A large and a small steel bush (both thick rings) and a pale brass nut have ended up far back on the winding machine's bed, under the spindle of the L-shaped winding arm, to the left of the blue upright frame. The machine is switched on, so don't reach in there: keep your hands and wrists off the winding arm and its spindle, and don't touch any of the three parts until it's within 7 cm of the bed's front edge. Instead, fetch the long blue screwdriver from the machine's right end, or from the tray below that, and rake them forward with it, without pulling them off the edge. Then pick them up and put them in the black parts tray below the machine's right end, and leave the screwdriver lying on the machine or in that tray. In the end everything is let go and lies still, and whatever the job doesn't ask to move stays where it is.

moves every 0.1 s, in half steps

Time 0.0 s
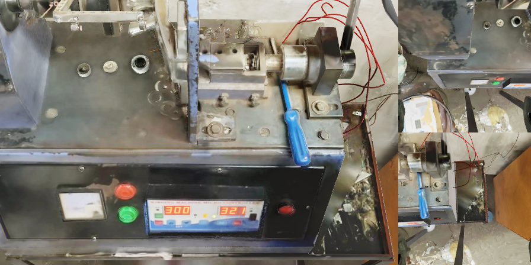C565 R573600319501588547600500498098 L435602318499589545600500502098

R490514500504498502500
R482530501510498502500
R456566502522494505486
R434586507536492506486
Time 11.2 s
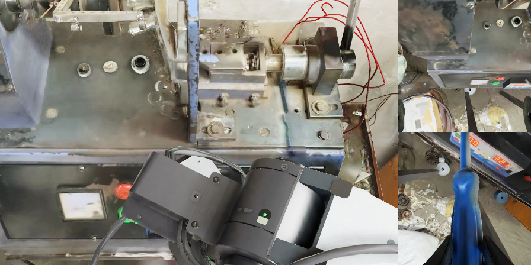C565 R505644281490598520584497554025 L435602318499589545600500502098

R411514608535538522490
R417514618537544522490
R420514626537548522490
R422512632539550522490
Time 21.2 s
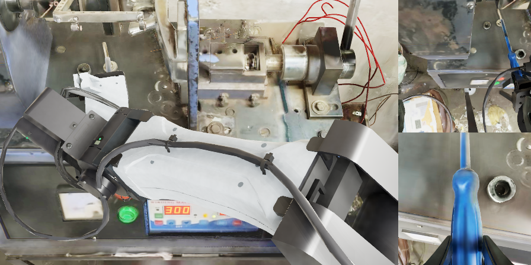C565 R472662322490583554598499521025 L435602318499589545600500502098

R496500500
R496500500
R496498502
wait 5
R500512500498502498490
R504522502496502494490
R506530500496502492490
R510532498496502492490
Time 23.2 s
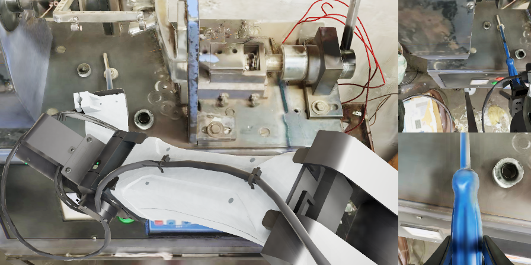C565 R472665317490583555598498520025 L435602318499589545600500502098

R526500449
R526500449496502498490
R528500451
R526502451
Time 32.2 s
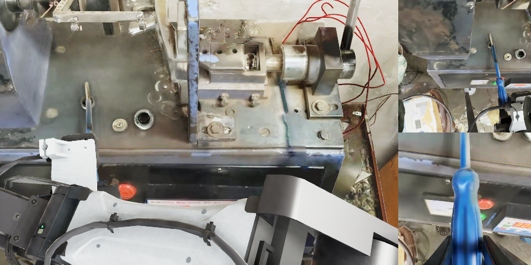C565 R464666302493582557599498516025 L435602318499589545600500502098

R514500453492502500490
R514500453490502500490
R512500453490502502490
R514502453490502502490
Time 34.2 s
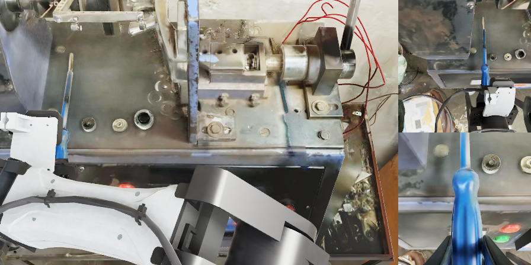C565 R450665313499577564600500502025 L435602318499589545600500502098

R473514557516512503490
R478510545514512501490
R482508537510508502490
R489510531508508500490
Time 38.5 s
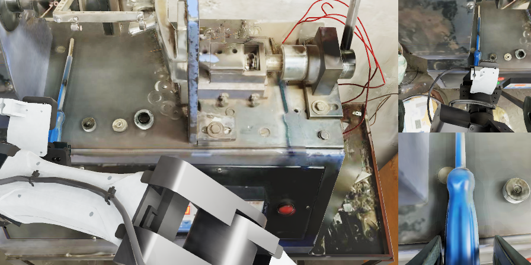C565 R446673324506573568600497495042 L435602318499589545600500502098

R493482484
R492460466
R494440454
R491418438
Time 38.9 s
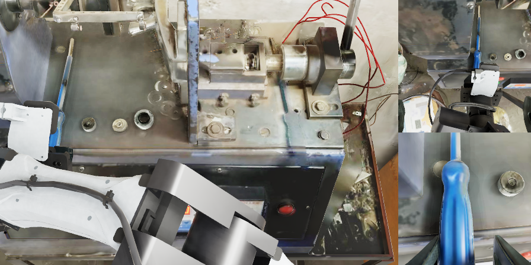C565 R447673321508573568600495494042 L435602318499589545600500502098

R487394431502498506500
R504392458505494512500
R528400489507492516500
R555428524509488518500
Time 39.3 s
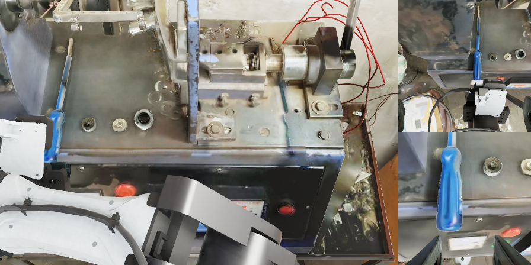C565 R451665313506573568600493498042 L435602318499589545600500502098

R558454553509486520500
R537474568509484520500
R511480572507484520500
R479482561505484520500
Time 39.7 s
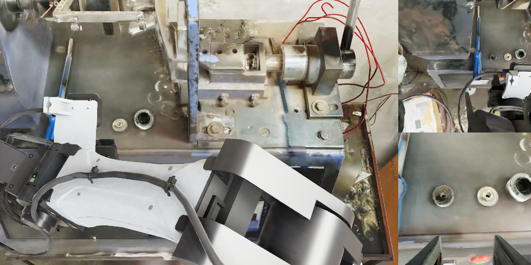C565 R464668324505572570600493500042 L435602318499589545600500502098

R466482552503486518500
R462478538503488516500
R465484526501490512500
R469486513498490510500
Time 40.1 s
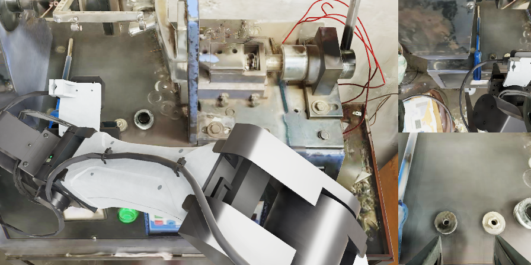C565 R462667330501571571600497502042 L435602318499589545600500502098

R470488505498492510500
R474486501498492508500
R474486501498494508500
R476486501498494508500
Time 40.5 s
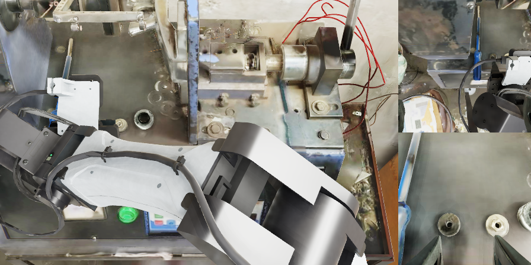C565 R462667330500571571600497503042 L435602318499589545600500502098

R476486501498494508500
R478488501498494508500
R478488501498494508500
R478488501498496508500
R478486501498496508500
R478486501498496508500
R478486499498496508500
R478488499498496508500
R480488499498496508500
R480488499498496508500
R480488499498496508500
R480488499498496508500
R480488499498496508500
R480486501498496508500
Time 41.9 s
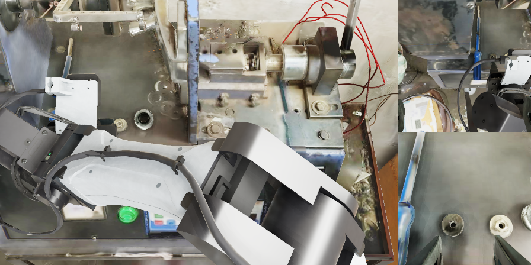C565 R461667330499571570600498504042 L435602318499589545600500502098

R484488501498496506500
R488492501
R492494498
R494494500
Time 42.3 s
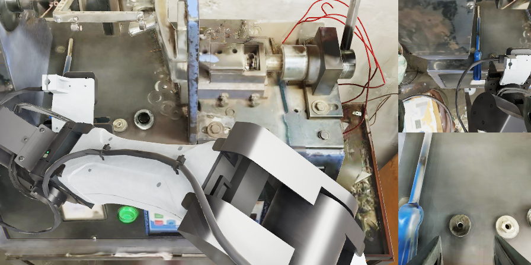C565 R460666330497571570600500505042 L435602318499589545600500502098

R496494500
R496496500
R496494500
R496502506
R496508510500500500500
R495516516500502500500
R497520518
R497520516500502500500
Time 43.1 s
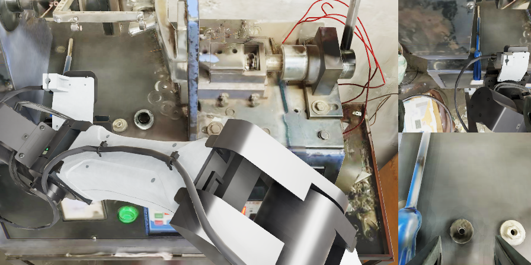C565 R459669332498572570600499504042 L435602318499589545600500502098

R499512512
R495508512500502500500
R495508512
R497508512
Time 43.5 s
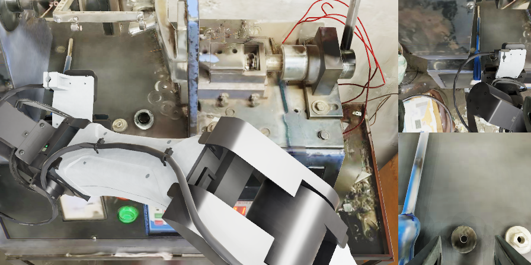C565 R459670334498572570600499503042 L435602318499589545600500502098

R502512508
R500510508500502498500
R498506506
R498502504
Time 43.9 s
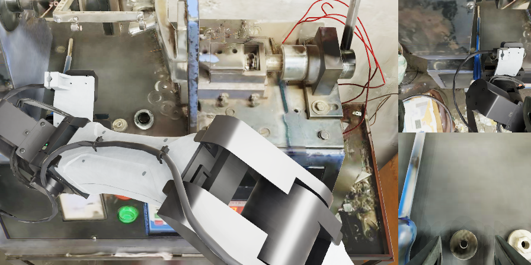C565 R458672335499572570600499502042 L435602318499589545600500502098

hold
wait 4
R504500502
hold
hold
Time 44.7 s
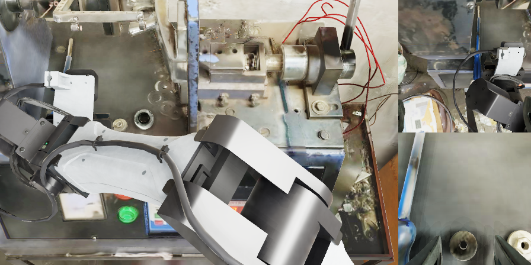C565 R459672335499572569600499502042 L435602318499589545600500502098

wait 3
R500504502
R500508504
R500508504
R500506504
hold
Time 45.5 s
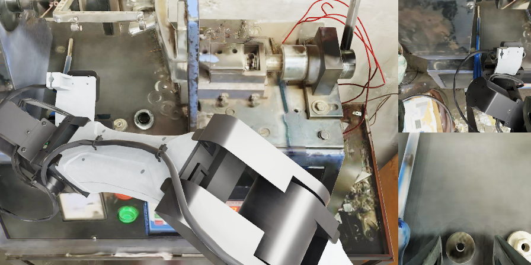C565 R459673335500572569600498502042 L435602318499589545600500502098

hold
hold
R498498502500500502460
R498498500500500500460
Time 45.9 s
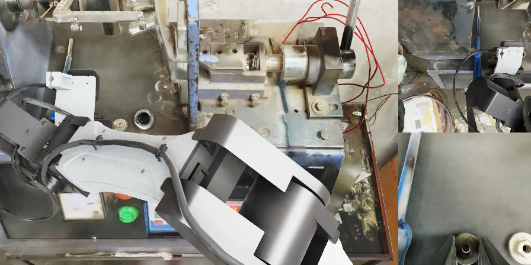C565 R459673335500572569600498502021 L435602318499589545600500502098

R500500500500500500480
R498500500500500500481
R500500498500500500481
R499486486
R499472474
R506448450498498500490
R513424427
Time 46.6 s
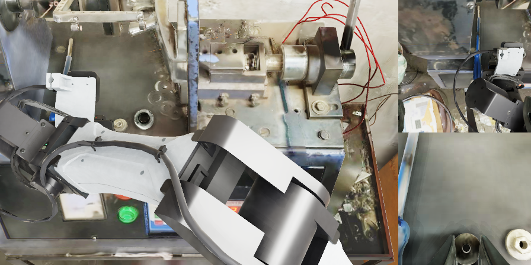C565 R460672333501573569600497502021 L435602318499589545600500502098

R544418404492490500490
R573420397486486503490
R614444399480482503490
R626464404474480503490
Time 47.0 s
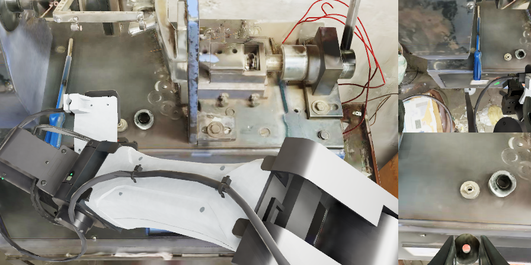C565 R473663318498577564600495509021 L435602318499589545600500502098

R635488420474482503490
R635498438476486505490
R640510462482496507490
R643518474484502509490
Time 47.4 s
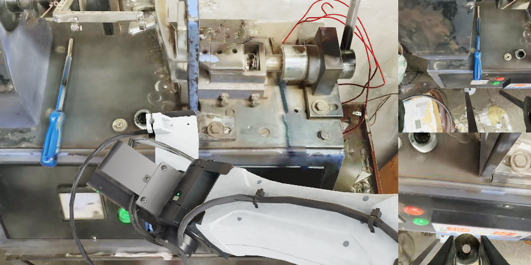C565 R499664309498583555599495511021 L435602318499589545600500502098

R643524486488506509490
R644526490490508508490
R642526492492508508490
R640526492492506508490
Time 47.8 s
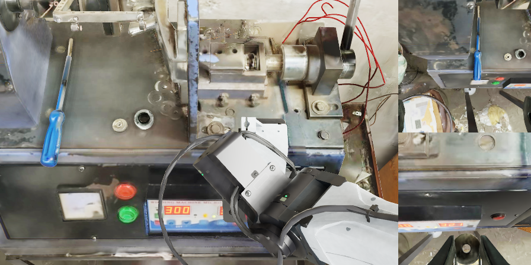C565 R526669309504586551600496499021 L435602318499589545600500502098

R638528494492504508490
R636530494492502508490
R632532494492498508490
R628534494494496508490
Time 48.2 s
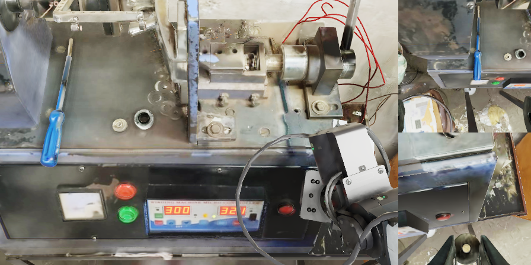C565 R554674308510589545599497484021 L435602318499589545600500502098

R612544503498492506490
R597552512502488506490
R575570527506484506490
R564578541514484503490
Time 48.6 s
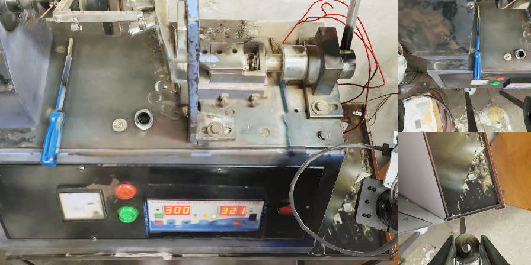C565 R575686307512592537597497477021 L435602318499589545600500502098

R545590560524486501490
R535594576534488498490
R524602595542490496490
R521604609550494494490
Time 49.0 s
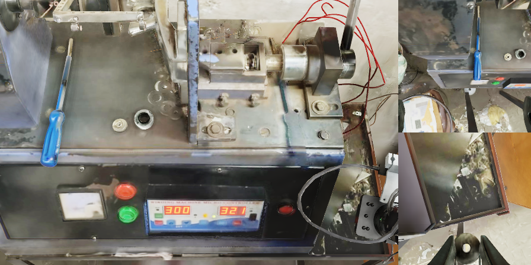C565 R580710308510593535597498478021 L435602318499589545600500502098

R522602629556496491490
R522598635560498489490
R518592627558500491490
R513590612552502494490
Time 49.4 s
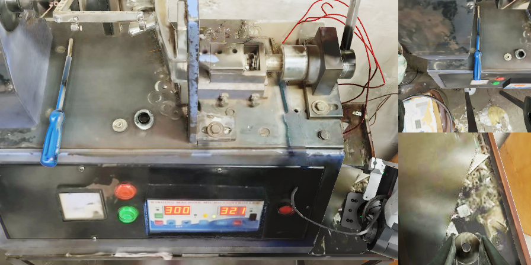C565 R585734323515585551597497477021 L435602318499589545600500502098

R506580588542502496490
R501572568534500498490
R496554548526500501490
R494542534522500501490
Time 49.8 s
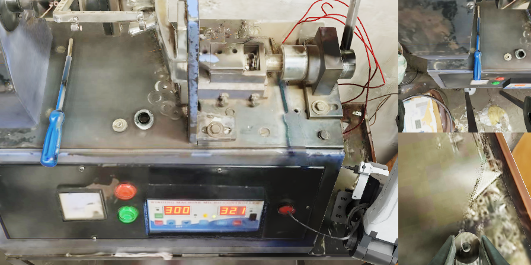C565 R587750332518577562597498475021 L435602318499589545600500502098

R491524522516498501490
R489514517512498501490
R487498513508496504490
R486490511508496504490
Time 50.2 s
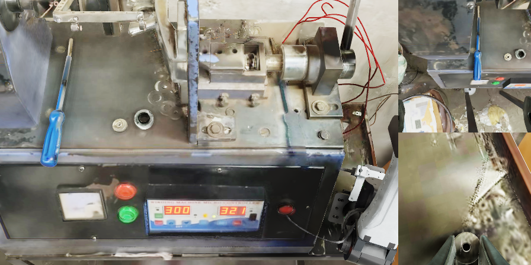C565 R587754334519574564597497474021 L435602318499589545600500502098

R484488507506496504490
R484490507506496504490
R484490505504496506490
R484492505504496506490
R484492505504496506490
R484492503504496506490
R484492503504496506490
R484492503504496506490
R484492503504496506490
R484492503504496506490
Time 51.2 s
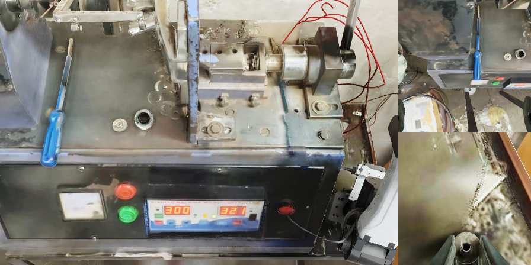C565 R588753334519573565597498474021 L435602318499589545600500502098

R486492501504496504490
R486494501
R490496500
R492498500
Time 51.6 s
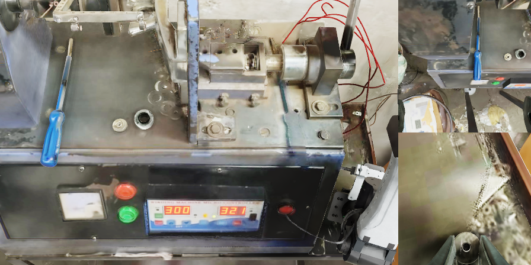C565 R587753334518573566597499475021 L435602318499589545600500502098

R494498500
R494500498
R494500498
R494500498
R494500498
R494500498
R494500498
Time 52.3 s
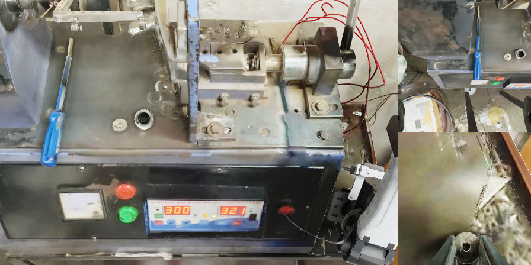C565 R586753334518572567597499475021 L435602318499589545600500502098

R496500498
hold
hold
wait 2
R500500500500502500526
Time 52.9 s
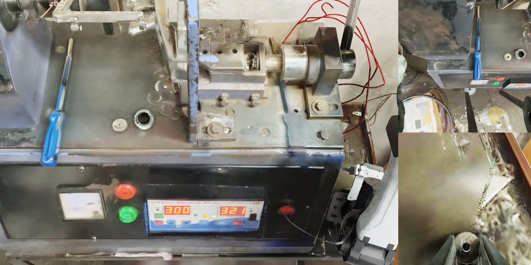C565 R586753334517572567597500476023 L435602318499589545600500502098

R500500500500502500526
R500500500500500500522
hold
hold
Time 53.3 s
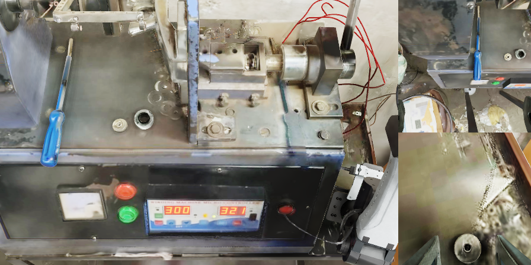C565 R586752335517572567597500476045 L435602318499589545600500502098

hold
R502482494496502500500
R499464488494502500500
R499420482490500502500
R502380494494500500500
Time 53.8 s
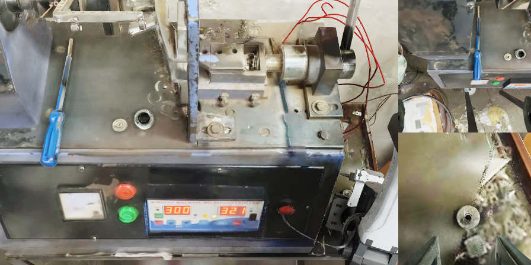C565 R584747328515577562597500476045 L435602318499589545600500502098

R504348496494498500500
R499342486492496500500
R494346464484494503500
R492352448480492503500
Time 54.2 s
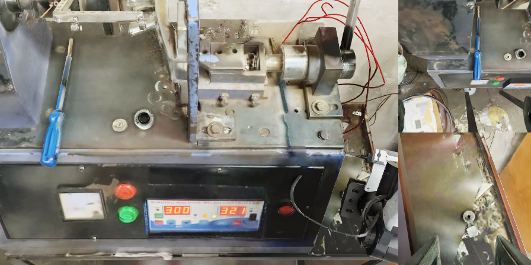C565 R583720326514578561597501477045 L435602318499589545600500502098

R491356440476492503500
R487362433472492503500
R473376427468490505500
R460394416462488508500
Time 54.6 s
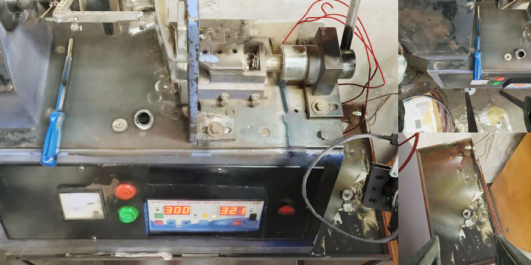C565 R582691322513578561598499480045 L435602318499589545600500502098

R436420411460486510500
R413440402456486510500
R390458409458484510500
R386462423464488506500
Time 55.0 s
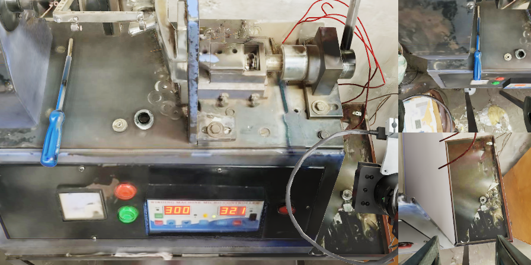C565 R567676315503583556600501493045 L435602318499589545600500502098

R377468441474492501500
R374470456482496499500
R371470470490500496500
R373464486500504496500
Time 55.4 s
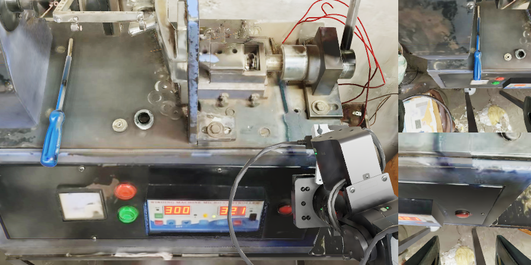C565 R541673308493588548600502509045 L435602318499589545600500502098

R372460498506506496500
R372458504508506496500
R368456510512506497500
R364454512512504497500
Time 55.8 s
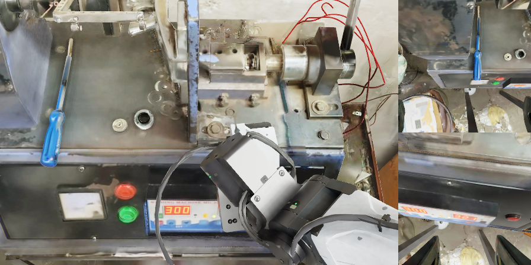C565 R515669306490587548598502518045 L435602318499589545600500502098

R362454512514502497500
R362452512514498497500
R369456518516496497500
R373460526518496499500
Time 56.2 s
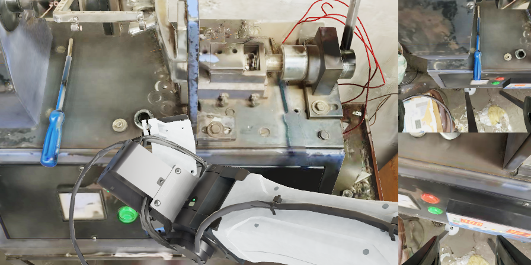C565 R489664307484584551597503524045 L435602318499589545600500502098

R388472553528498503500
R399478577534500506500
R424488596536502508500
R437488605539502510500
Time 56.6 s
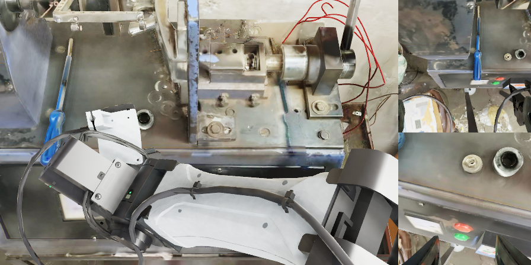C565 R473666315480578559596503527045 L435602318499589545600500502098

R462488600530504507500
R484488597524504501500
R495484576518504499500
R499482558514504497500
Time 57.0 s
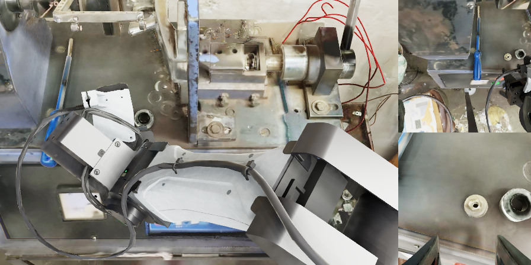C565 R470669326480573565596503526045 L435602318499589545600500502098

R500480536510502498500
R499478526510502498500
R501478522508502498500
R501478520508502498500
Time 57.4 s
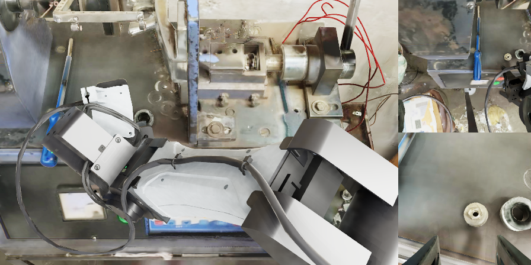C565 R470669328480573566596503527045 L435602318499589545600500502098

R503480520508502498500
R503480520508504498500
R503480520508504498500
R503480520506504498500
R503480520506504498500
R503480520506504498500
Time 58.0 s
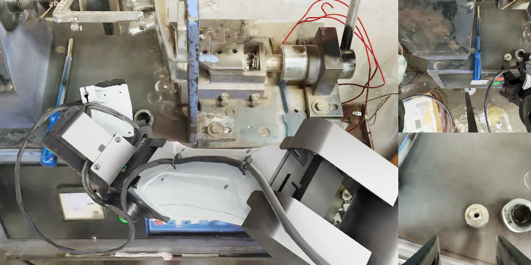C565 R469669328479572566596503527045 L435602318499589545600500502098

R505482518506504498500
R505482518506504498500
R507486516506504496500
R507488514506502496500
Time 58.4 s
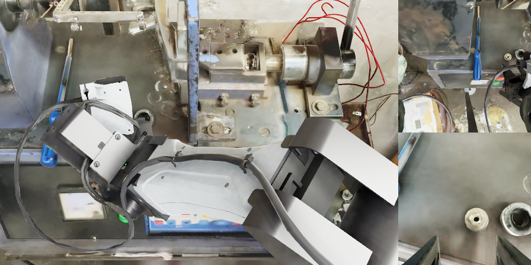C565 R469668329479572566596503527045 L435602318499589545600500502098

R505488512506502496500
R505488512506502496500
R505488512504504496500
R505488512504504496500
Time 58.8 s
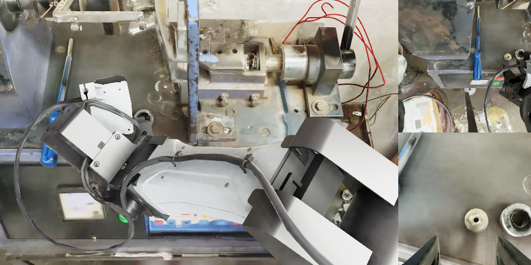C565 R469668329479572567596503527045 L435602318499589545600500502098

R505488512504504496500
R508492510504504496500
R510494510504504496500
R508494508
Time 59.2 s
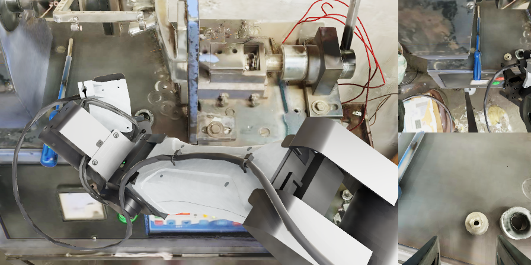C565 R469667329480571567596503526045 L435602318499589545600500502098

R508496508
R506496506
R506496506
R505502512
R503510516502504496500
R501516520500504494500
R497514522502504496500
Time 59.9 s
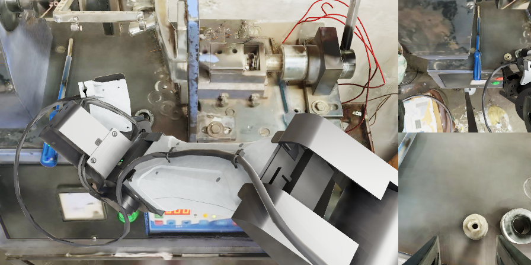C565 R469670331481572567597501525045 L435602318499589545600500502098

R499510520
R501504516502504496500
R499504516
R497502518
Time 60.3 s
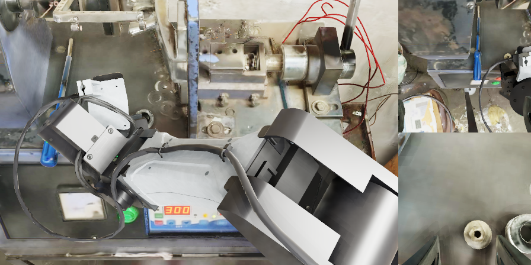C565 R468672332483572567597501525045 L435602318499589545600500502098

R501504516
R503506516
R501502516502504498500
R499496512
